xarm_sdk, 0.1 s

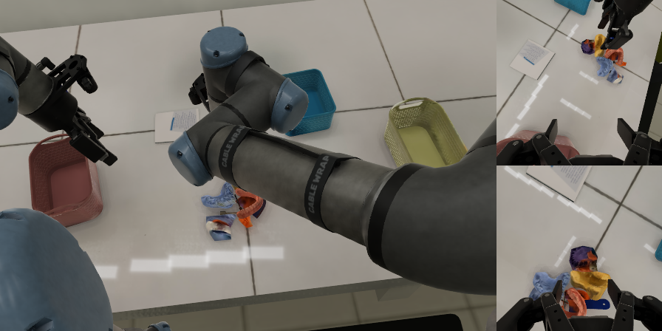R 513 62 89, 0 0 -100, 59 -81 0, 70. L 460 303 192, 0 -39 -92, -82 -53 22, 88. Camera 8 -11 855, 53 5 -85, 3 -100 -4
right.set_servo_cartesian([513.4, 62.5, 89.2, -179.8, 0.1, 36.1])
right.set_gripper_position(682)
left.set_servo_cartesian([460.2, 302.8, 192.0, 166.3, -18.6, -52.4])
left.set_gripper_position(850)

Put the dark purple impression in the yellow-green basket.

right.set_servo_cartesian([517.1, 64.9, 87.3, -179.9, 0.1, 35.9])
right.set_gripper_position(685)
left.set_servo_cartesian([460.2, 302.8, 192.0, 166.3, -18.7, -52.5])
